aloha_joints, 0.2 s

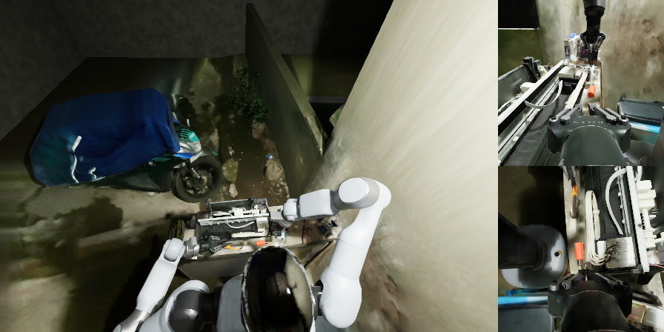R joints 62 73 -129 117 86 -13 -18, 341 -100 103, -3 25 -97, 100 -1 -4, 4. L joints 98 -43 -40 -115 -22 8 60, 307 130 104, 25 -87 -43, -96 -28 0, 14. Camera -46 65 1226, 62 -4 -79, -3 -100 3
[1.718, -0.758, -0.694, -2.007, -0.378, 0.133, 1.052, 0.14, 1.086, 1.269, -2.246, 2.041, 1.503, -0.230, -0.313, 0.04]

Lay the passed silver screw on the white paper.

[1.565, -0.741, -0.557, -2.019, -0.353, 0.212, 1.059, 0.14, 1.031, 1.299, -2.172, 2.028, 1.485, -0.230, -0.291, 0.00]
